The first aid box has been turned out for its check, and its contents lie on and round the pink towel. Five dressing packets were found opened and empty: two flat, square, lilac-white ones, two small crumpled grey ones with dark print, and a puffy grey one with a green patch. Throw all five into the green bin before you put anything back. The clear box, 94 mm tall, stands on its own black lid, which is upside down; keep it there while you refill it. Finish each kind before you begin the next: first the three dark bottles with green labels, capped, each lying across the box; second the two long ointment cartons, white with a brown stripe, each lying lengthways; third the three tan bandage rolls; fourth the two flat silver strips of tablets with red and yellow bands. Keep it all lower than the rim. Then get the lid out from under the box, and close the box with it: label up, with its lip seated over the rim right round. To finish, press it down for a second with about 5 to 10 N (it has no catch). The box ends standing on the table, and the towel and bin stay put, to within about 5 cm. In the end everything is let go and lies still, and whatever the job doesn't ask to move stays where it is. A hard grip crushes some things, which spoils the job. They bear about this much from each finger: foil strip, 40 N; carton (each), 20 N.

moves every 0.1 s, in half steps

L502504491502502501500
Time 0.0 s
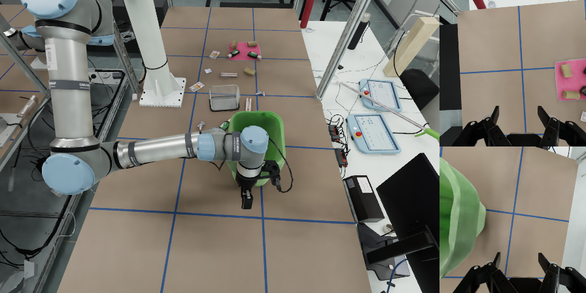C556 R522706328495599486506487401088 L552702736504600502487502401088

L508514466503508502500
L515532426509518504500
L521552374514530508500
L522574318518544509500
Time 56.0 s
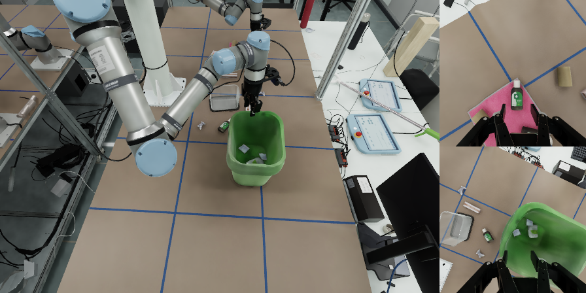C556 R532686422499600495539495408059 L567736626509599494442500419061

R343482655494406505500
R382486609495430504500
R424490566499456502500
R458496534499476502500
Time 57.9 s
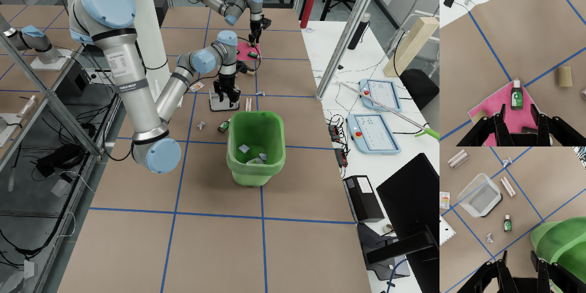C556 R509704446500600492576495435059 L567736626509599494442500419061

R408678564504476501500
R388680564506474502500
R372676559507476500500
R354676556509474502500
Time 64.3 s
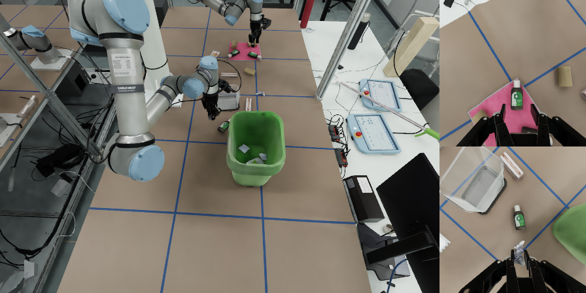C556 R493725446500600494560495420027 L567736626509599494442500419061

R568292391495602496490
R554276383498610496490
R536322407498588496490
R520332413501584496490
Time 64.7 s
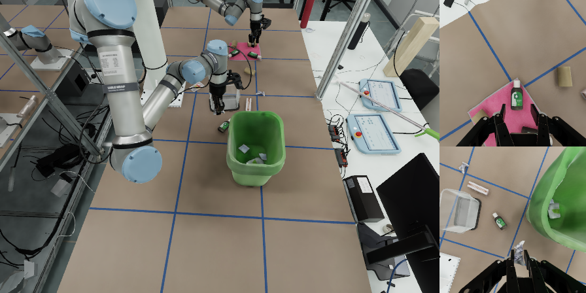C556 R500701434498600493523493403027 L567736626509599494442500419061

R506356428502574497490
R501384441502560497490
R500418460502542497490
R499450477501526498490
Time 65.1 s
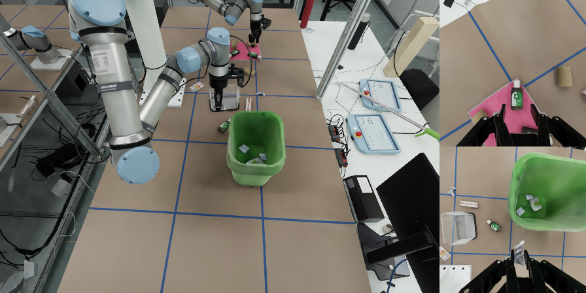C556 R500687426498600494497494400027 L567736626509599494442500419061

R498474489501512498490
R501488496
R500494500
hold
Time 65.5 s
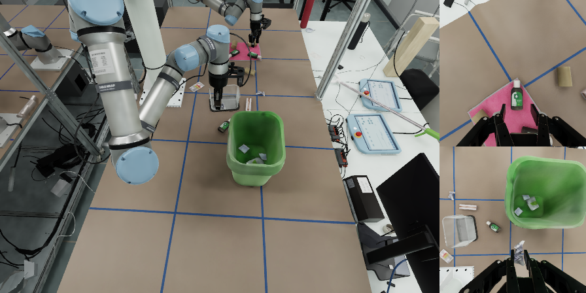C556 R500685425498600494493494400027 L567736626509599494442500419061

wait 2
R515504496500506500490
R557514483501524498490
R616524461504548498490
R670530434506570495490
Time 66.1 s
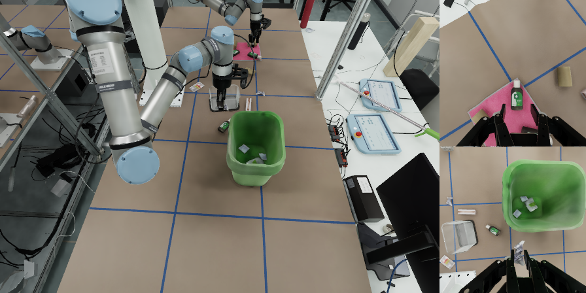C556 R506686423498600495484495401027 L567736626509599494442500419061

R705528410509584494490
R709520398509586494490
R675512408508572496490
R621506430507550498490
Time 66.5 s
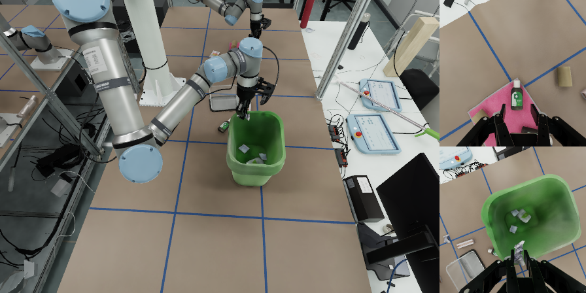C556 R530688413499600499453499412027 L567736626509599494442500419061

R573502455504530498490
R538502476503516500490
R518502489501508498490
R509502494
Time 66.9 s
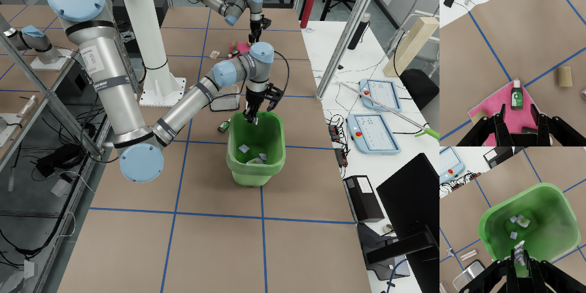C556 R536688409500600500444500417027 L567736626509599494442500419061

R505502496
hold
hold
hold
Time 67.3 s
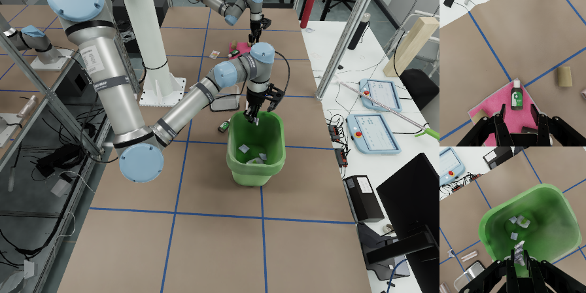C556 R537689409500600500444501417027 L567736626509599494442500419061

hold
hold
R497500500499500502532
R499498502499500502532
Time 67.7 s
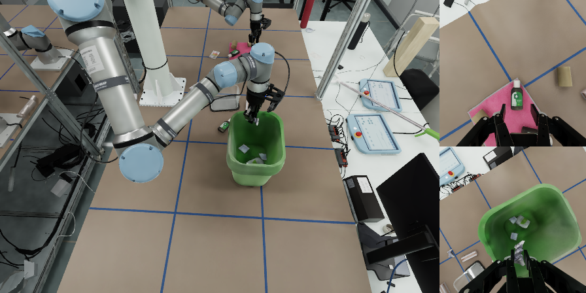C556 R537689408500600500444500417027 L567736626509599494442500419061

R499498502499500502532
R500496503500498500532
R500496503500498500524
R500498503500498500509
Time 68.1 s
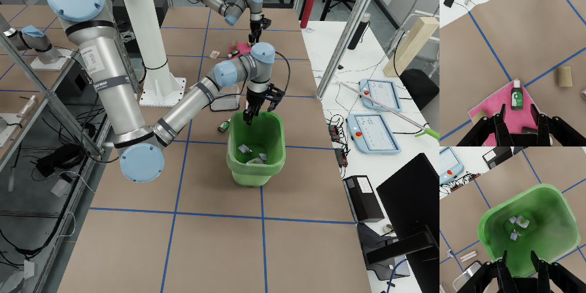C556 R537689408500600500444500417059 L567736626509599494442500419061

hold
hold
hold
hold
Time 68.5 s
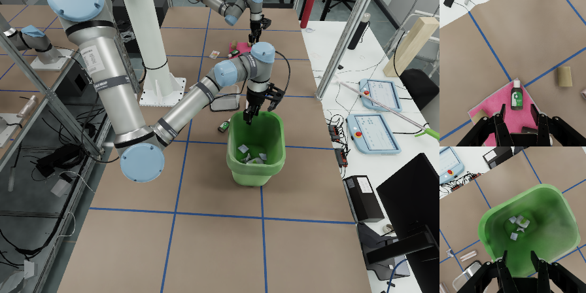C556 R537688409500600500444500417059 L567736626509599494442500419061

hold
R520504517
R564516562500492500500
R619528622497486500500
R659536682496478502500
R636530660496482502500
